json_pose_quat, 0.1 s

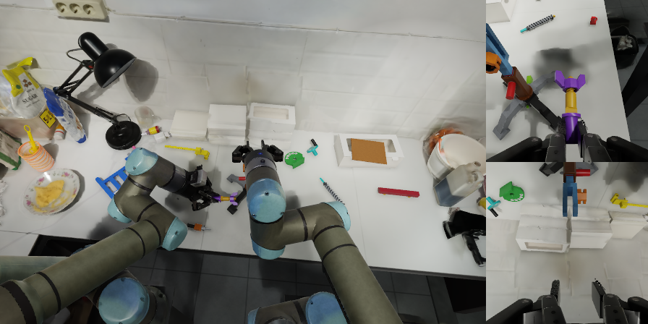R 415 -55 386, 86 9 -51, -10 100 0, 39. L 334 69 186, 10 -58 -81, -99 -2 -11, 15. Camera -96 -38 1053, 56 2 -83, 6 -100 2
{"right": {"position": [0.415, -0.055, 0.386], "rotation": [0.494, -0.043, 0.868, 0.025], "gripper": 0.039}, "left": {"position": [0.334, 0.069, 0.186], "rotation": [0.175, 0.669, -0.677, 0.254], "gripper": 0.015}}

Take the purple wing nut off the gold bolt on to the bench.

{"right": {"position": [0.417, -0.056, 0.379], "rotation": [0.480, -0.028, 0.876, 0.033]}, "left": {"rotation": [0.175, 0.668, -0.677, 0.254], "gripper": 0.000}}
